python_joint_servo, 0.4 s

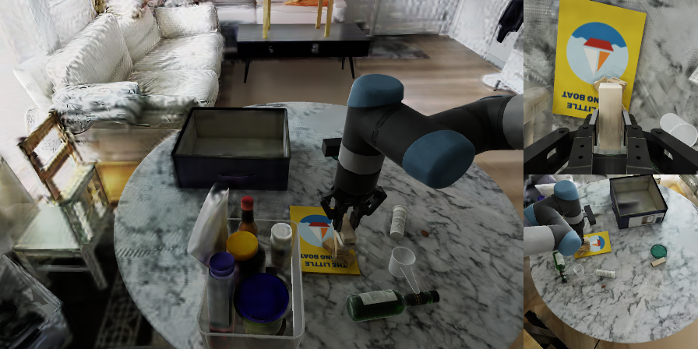R joints -192 -66 99 -123 -90 19, 615 2 110, 0 -1 -100, -52 -85 0, 23. Camera 359 434 613, 60 -49 -63, -63 -78 0
arm.servo_j([-3.356, -1.158, 1.731, -2.144, -1.574, 0.334])
arm.gripper.move(0.023)

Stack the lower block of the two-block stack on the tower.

arm.servo_j([-3.354, -1.155, 1.734, -2.149, -1.574, 0.335])
arm.gripper.move(0.038)
